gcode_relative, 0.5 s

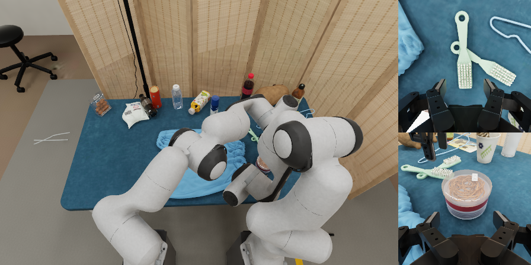R 348 -277 41, 63 -55 -55, -66 -76 0, 85. L 519 -337 83, 9 3 -100, 55 -83 2, 60. Camera -154 27 1102, 57 0 -82, 1 -100 1

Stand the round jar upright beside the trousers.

T2 G91 G1 X0.4 Y-0.4 Z0.4 A-0.1 B0.0 C-0.3 S59.5
